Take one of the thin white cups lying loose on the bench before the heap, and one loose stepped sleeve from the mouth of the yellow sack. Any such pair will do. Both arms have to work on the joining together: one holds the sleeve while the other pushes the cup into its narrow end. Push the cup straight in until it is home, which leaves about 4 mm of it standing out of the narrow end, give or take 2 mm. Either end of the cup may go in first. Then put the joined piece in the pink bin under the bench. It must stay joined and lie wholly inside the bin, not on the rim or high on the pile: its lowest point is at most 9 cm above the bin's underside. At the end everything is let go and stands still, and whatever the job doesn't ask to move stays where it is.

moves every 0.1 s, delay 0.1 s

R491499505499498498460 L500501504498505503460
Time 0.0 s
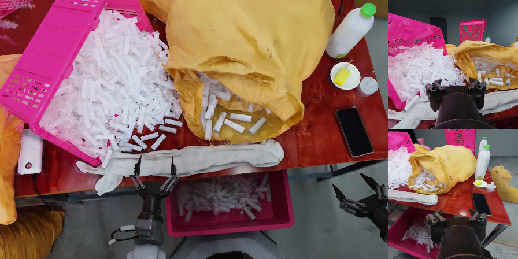C576 R612757278470558576594504534090e622712132 L475755294504528596600499496090e473731132

R483499510498496497460 L500502509496511506460
R471496517498493496466e536503524 L496502515495516509461e443501526
R466497520497491494485e551499535 L495503518493519511480e433497534
R461497519496490494494 L494504519493520512492
R461497520496491494500 L495503520493520511500
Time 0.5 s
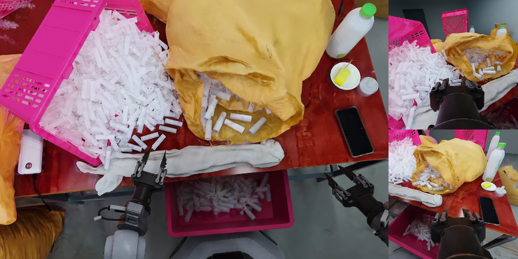C576 R601757285468564570591499542046e639711146 L476757300524540588595510469041e450730144

R461502516495489493500e581451585 L494505519493519512500
R462502516496489493500 L495504520493519512500
R465502518496490493500 L496507518492520511500e447471555
R466501519496491493500e525469595 L495506519493520511500e454468557
R468502521497491492500e512473591 L495508519493520512500
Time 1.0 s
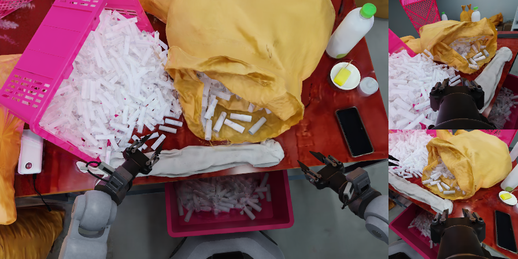C576 R581757294465573559582493557045e671693188 L474760308545558568573521435041e422721169

R467502522497491492500 L495508519492520512500
R465504525496490492500e491473593 L495508519492520512500
R463506529495489490500e483464603 L495508520493520511500
R461508534495488487500e472451613 L496509519493520511500
R460510538495487485500e462444618 L497510519493519511500
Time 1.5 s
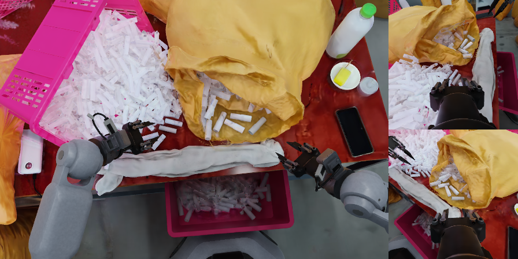C576 R565758300462577550574494566045e671685221 L473764316551577539537521409041e414712199

R463514542495486482500e451436618 L498511517493519511500
R467516546496486481500e442431611 L498512516492520511500
R475520547498487481500e438436594 L499514514492520511500
R481521544499489484500e440451569 L499515513493519511500e517478552
R489522530498493490500 L499515508493517509500e514475543
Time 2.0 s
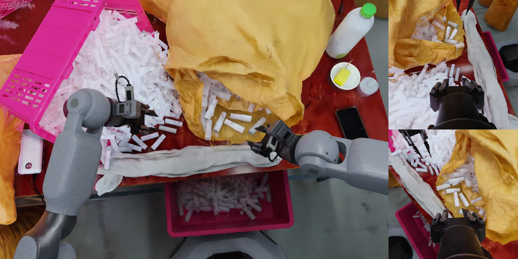C576 R545765313467587536557488581045e651669260 L473771323543590509497511401041e421708227

R492525517497495494500 L497513504493515509500
R496519511498496496500 L498510502495510507500
R499514505499497497500e482486512 L500506502497506504500
R501507503e488486507 L498503501499503502500e500488508
R502501503 Le496489503
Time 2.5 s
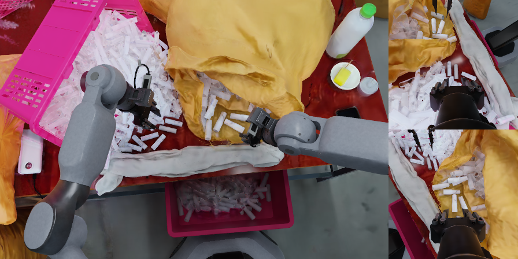C576 R541774320472591530549486586045e637663272 L473776324533594493476501403041e428701242

R501500501 L496500500
hold
hold
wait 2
R496506501500500501487 L508505496500500500485
R493511502500500501487 L515510492500500500485
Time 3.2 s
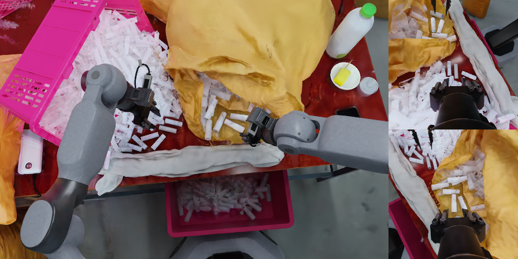C576 R541775320472591530549486586043e636662273 L473776325532594493476501403038e427699242

R495515501500501500491e485495509 L516516490499500500490
R497515502e483491510 L512520491e497494500
R501514504 L508518494e496490502
R501514504 L500515497
R500512502e486493507 L500510500
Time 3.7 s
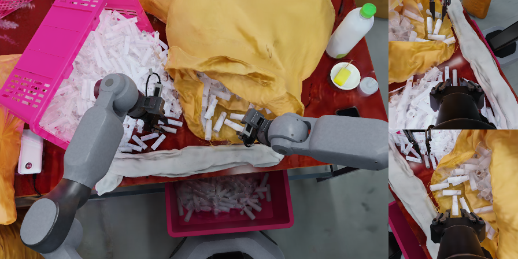C576 R539781322472591531550486586033e630661276 L479784321533594492475501403026e427698242

R500510501e484488507 L501508499
R502506503500499499493 L500508498500500500493e498493502
R502505502500500499493 L500507499500500500493e498490503
R500502501500500500469 L496503500500500501476
R499501499500500500472e495494502 L497501500500500501480
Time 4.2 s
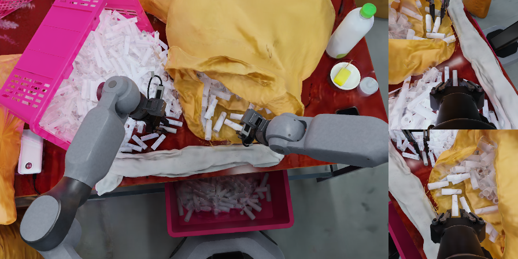C576 R539785322472591531549486586023e626659278 L480787321533594493475501403017e427697243

R500501500500500500481e495494502 L498501500500500500487
R501501500500500500481 L499501500500500500487
R501501499500500500481 L498501500500500500487
hold
hold
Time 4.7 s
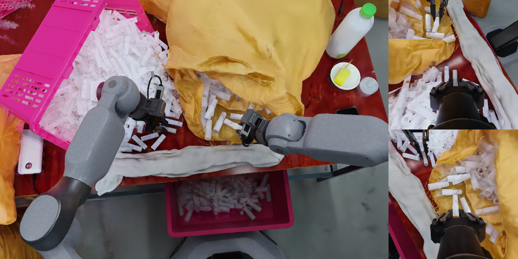C576 R539785322472591531549486586019e625657279 L479787321533594493475501403014e426696243

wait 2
R502490498 L499485500502499500490
R504481495 L499471500505499500490
R506468495501496501490 L513453501512498499490
R507461493501493501490e512463487 L526444500518498497490
R513461492501490501490e514459483 L541448494520499497490
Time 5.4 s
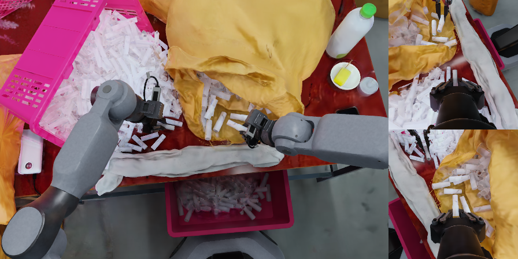C576 R541777320471591529546486588019e629651275 L480775322533594505480512403014e420693237

R517463491502487501490 L550457490520499497490
R524467492502487501490 L559467484519500497490
R524468490502487501490 L559472485519499498490
R528471491502487501490e522473470 L563478483519499497490
R529473491502487501490e522477469 L564482483519499497490
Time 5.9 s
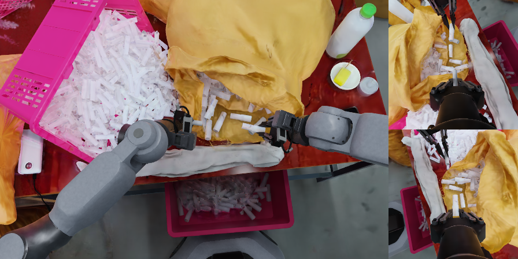C576 R552760314463590523524485596019e640636263 L503756320534585541487548413014e414695226

R530479493502489500490 L565486481518499497490
R525484494501490501490 L566489480518499497490
R518489496501493501490 L560492481515498496490e571613460
R513492500501496500490 L552493485514495494490e572595455
R505495500 L540495487510496494490e554560464
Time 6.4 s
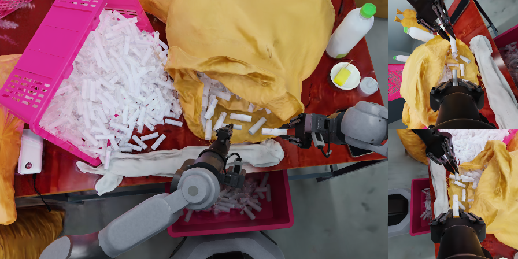C576 R564752310459589517506484598019e649629252 L531750315533565568490574434014e430723221

R501497502e504503497 L527500487504499496490
R499498502e504504498 L510497498503499499490
R498499502 L505498497e507506495
R499499502 L501498499e505504495
R500498502 L501498499
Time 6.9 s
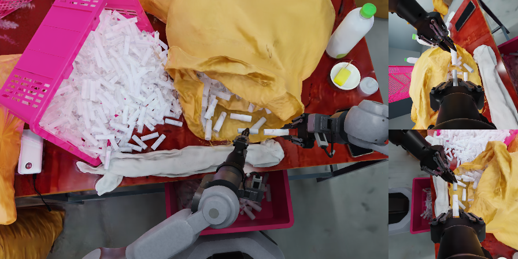C576 R565751310459589517505484599019e650630250 L540750312533559574494579439014e444737212

R499498501 L501497500
L501497500
L501498500
hold
hold
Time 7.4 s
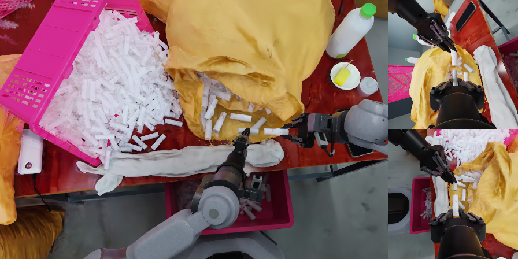C576 R565751310458589517505483598019e650630250 L540750312533559574495579439014e445738212

hold
L505502499500500499490
L509503500500500498490
L506504500e519514486
L504504500e522516483
L504503500
L503502501
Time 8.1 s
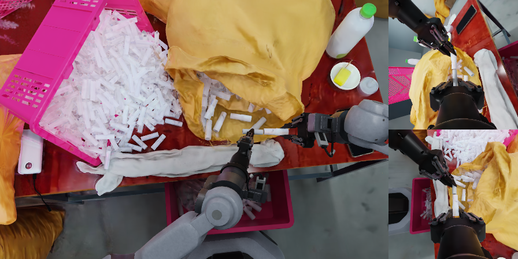C576 R565751310458589517505483598019e650630250 L544750311535558574496579439014e451743207

L502502501e518510488
L503502500e524513484
L504503499
L506502499
L507502499e520508490
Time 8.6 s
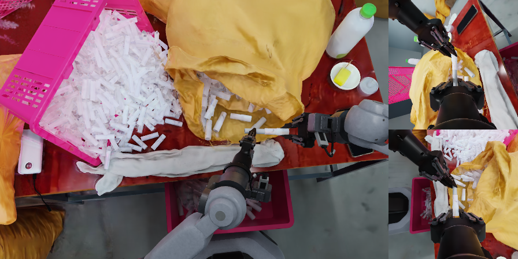C576 R565751310459589517505483598019e651630250 L545750312534558574496580440014e458746204

L507502499e519508490
R498500498 L505502498
R497499498 L504501498
R497499498 L504501498
R497499499 L504501498
R497499499 L504501498
R498499499 L505501497
R498500498 L505501497
R498500499 L505501498
R498500499 L505501498
R498500499 L505501497
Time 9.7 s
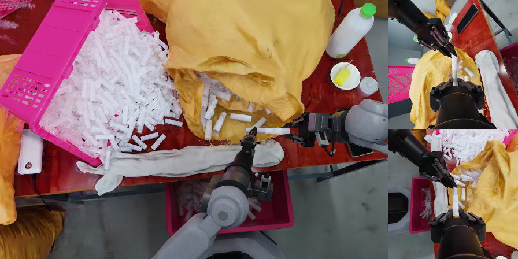C576 R566751311459589518505483598019e651630250 L546750312533558574496580440014e462748202

R504502501
R504502501
R503501501
R502501501
hold
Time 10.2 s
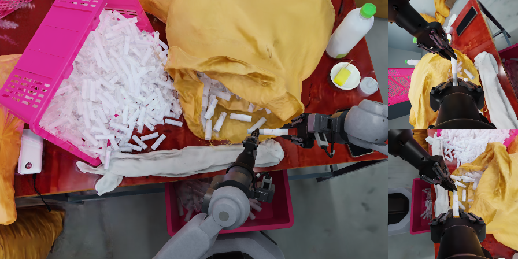C576 R565751310458589517505483599019e651630250 L547750311535558574496579439014e463748201

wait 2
L502500501
L505500501
L508500500e516505495
L510499500e518505494
L508501499
L505501500
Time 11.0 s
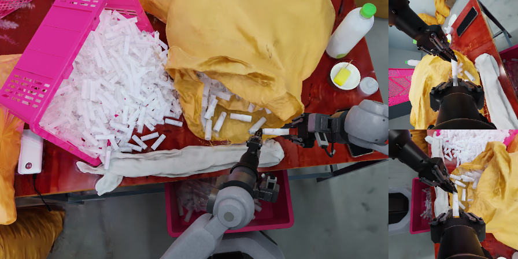C576 R565751310458589517505483598019e651630250 L550750312534558574496579439014e468750200

L503500500500500499514
L502500500500500499511
L501500500499500500508
hold
hold
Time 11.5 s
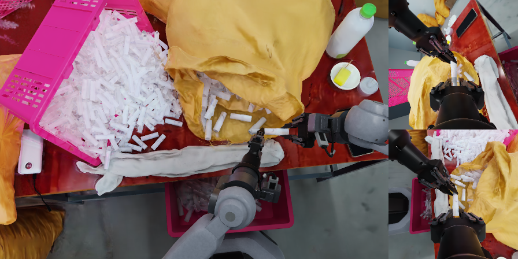C576 R565751310458589517505483598019e651630250 L551751311535558573496579439024e468750200

hold
hold
L485501503
L471503505
L473501504e487499487
L484500501e495500490
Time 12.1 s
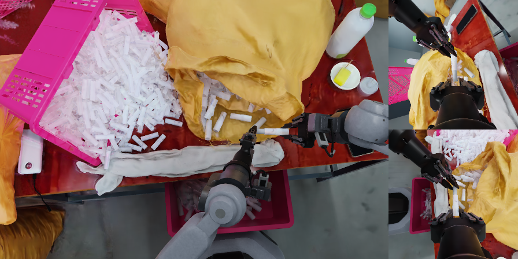C576 R565751310458589517505483598019e651630250 L544751313535558573496579439024e465749199

L494500498500500499476
L497500499500500500476
L500500498500500500487
hold
hold
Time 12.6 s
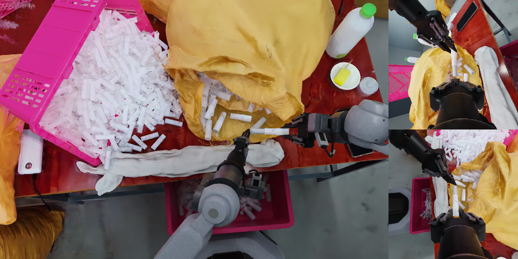C576 R565751310458589517505483598019e651630250 L541751313534558574497579439000e464749197

hold
L507500499
L513501499
L517501499
L516501500
L515501500
L513501499
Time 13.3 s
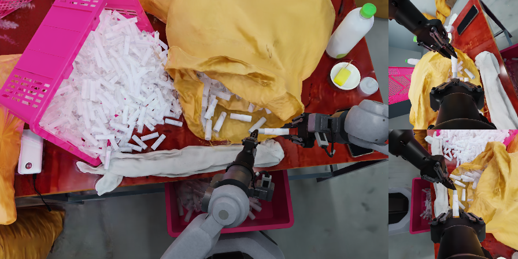C576 R565751310458589517505483598019e651630250 L548751313534558574497579439000e468750198

L509501500
L508501500
L504500500
L503500499
L498500500
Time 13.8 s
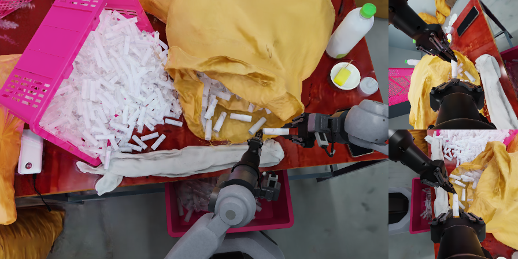C576 R565751310459589517505483598019e651630250 L550751313534558574497579439000e470750199

L494500500
L492499500
L492499500
L493500500
L492500500
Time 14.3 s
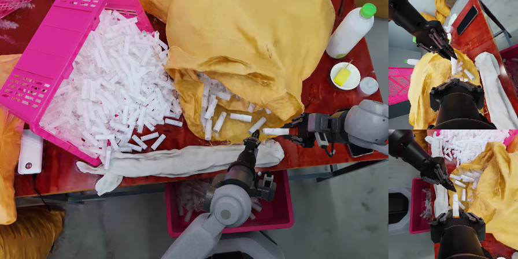C576 R565751310458589517505483598020e651630250 L548751313534558574497579439000e468750199

L492499500
L496499501
hold
hold
hold
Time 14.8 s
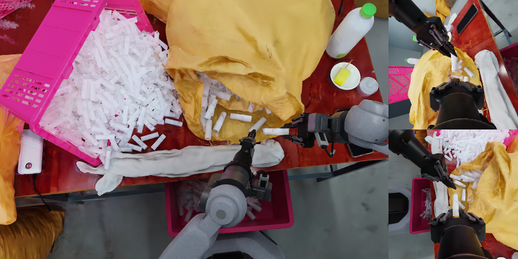C576 R565751310458589517505483598020e651630250 L545751313534558574497579439000e465749197

R493502485 L484499499500500500540
R485504471501500500490 L469497498500500500540
R475509453501498501490 L449495498500499500540
R471513443 L440493497501500500522
R469521437500498500490e499517512 L434493498501499501509
R469526440e491521523 L434493497
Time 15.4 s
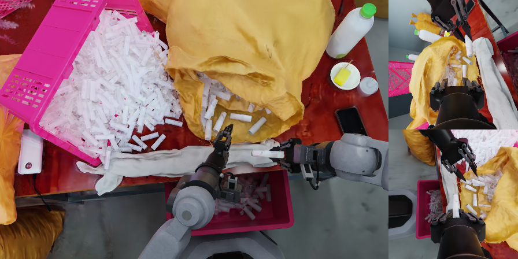C576 R555755292459589520505480598020e650633252 L525750311536558573496579439048e453746190

R470535443499497500490 L441493498
R472542449499496500490 L448495498
R476551458 L464497499
R479557467500498500490 L475498500
R485564480 L489499499
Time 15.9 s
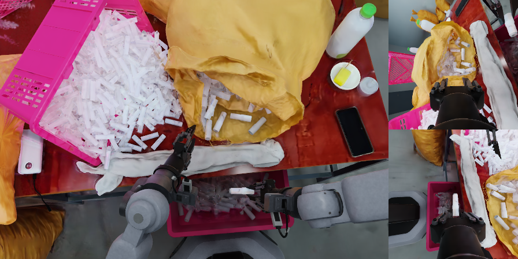C576 R541776268458588520501479598020e639650269 L501747310535558574497579439049e440739179

R488567487500498499490 L495501500
R492568498
R494568503501499499490
R496569508e483556499
R496570508501499499490e486557494
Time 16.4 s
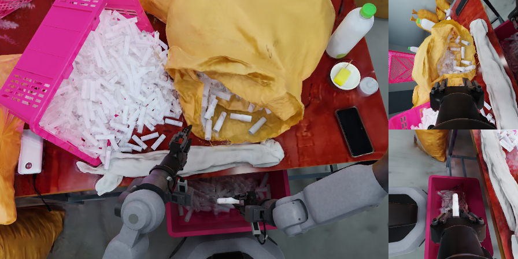C576 R535810264457588519498478597020e622678279 L499747310534558574497579439049e439738178

R494569510
R494568512502499499490
R494567514
R495568514502499499490e484552479
R495568517e485553473
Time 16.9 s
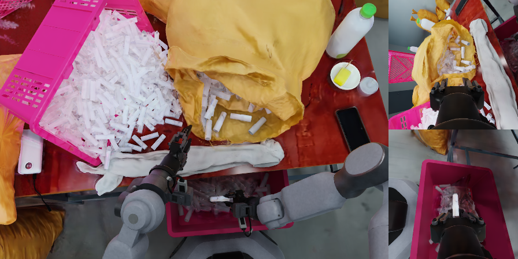C576 R530844268457588519495477597020e610704275 L499747310534558574497579439049e439738178

R496568518502500499490
R495559519
R498551519e479539470
R500536516e489530474
R502524512502501499490
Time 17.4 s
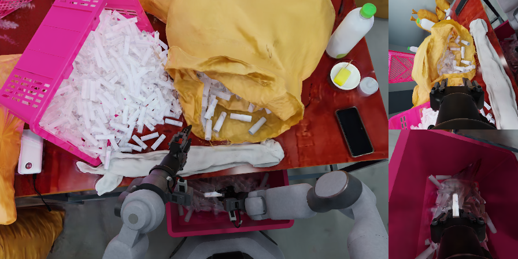C576 R526874274457588519493475597020e600726262 L499747310534558574497579439049e439738178

R501511507
R501504504
R501501502
hold
hold
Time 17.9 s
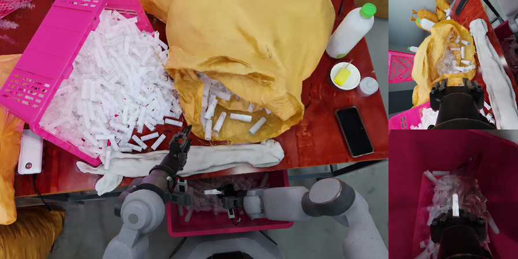C576 R526878276458588521493474596020e597731258 L499747310534558574497579439049e439738178

hold
R501500500500500500517
R501500500500500500517
R501500501500500500514
R501500500500500500505
hold
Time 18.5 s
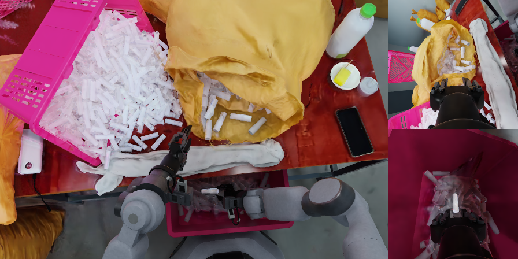C576 R526878276458588521493474596034e597730258 L499747310534558574497579439049e439738178

hold
hold
R504488498500500500514
R507476496500500500514
R509462494500500500510
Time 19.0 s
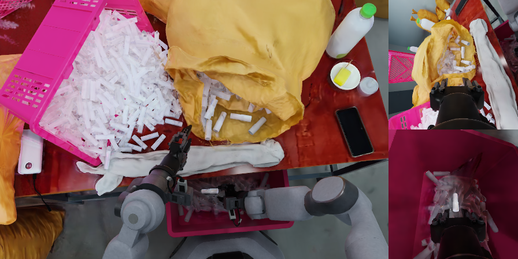C576 R528875276458588521493474596043e601728259 L499747310534558574497579439049e439738178

R510454489e543473512
R510450487e546473508
R508449488
R505453490
R506460491
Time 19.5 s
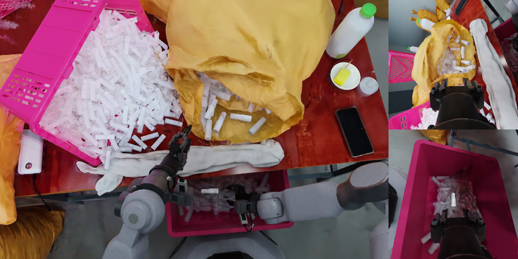C576 R535853272459588521493474596049e619715265 L499747310534558574497579439049e439738178

R505473492
R503482495e516491497
R501491497e510497497
R499497499
hold
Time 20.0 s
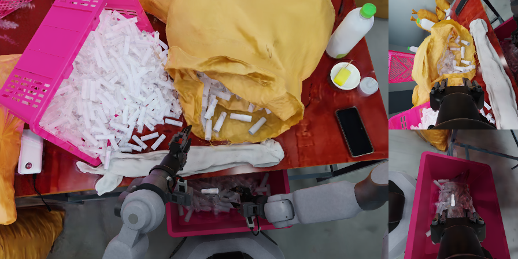C576 R537842270458588521493474596049e627708266 L499747310534558574497579439049e439738178

hold
hold
hold
hold
hold
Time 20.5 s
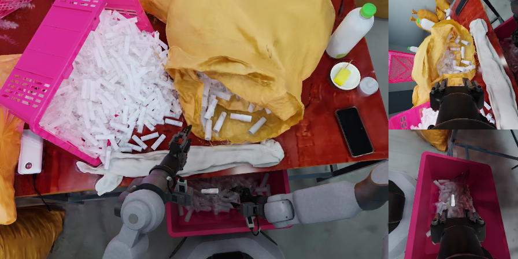C576 R537842270458588521493474596049e627709266 L499747310534558574497579439049e439738178

hold
hold
hold
hold
hold
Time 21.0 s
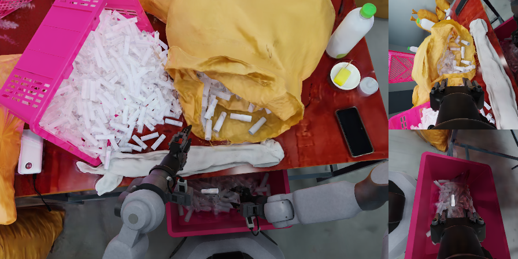C576 R537842270458588521493474596049e627709266 L499747310534558574497579439049e439738178

hold
hold
